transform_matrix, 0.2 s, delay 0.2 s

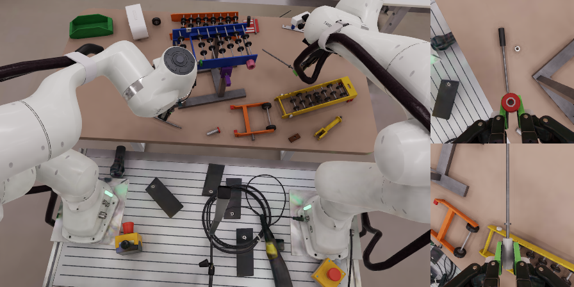R 414 -280 133, 2 28 -96, 64 -74 -20, 14. L 237 138 134, 20 20 -96, 93 -34 12, 12. Camera -258 -27 1010, 40 1 -92, 6 -100 1
right matrix: 0.769 0.638 0.017 0.414 0.610 -0.743 0.275 -0.280 0.188 -0.202 -0.961 0.133; gripper: 0.014
left matrix: 0.304 0.932 0.197 0.237 0.918 -0.342 0.199 0.138 0.253 0.120 -0.960 0.134; gripper: 0.012

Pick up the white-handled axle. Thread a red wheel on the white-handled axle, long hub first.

right matrix: 0.465 0.868 -0.175 0.313 0.798 -0.326 0.506 -0.306 0.382 -0.375 -0.844 0.190; gripper: 0.000
left matrix: 0.200 0.980 -0.002 0.259 0.969 -0.198 -0.145 0.046 -0.143 0.027 -0.989 0.197; gripper: 0.000
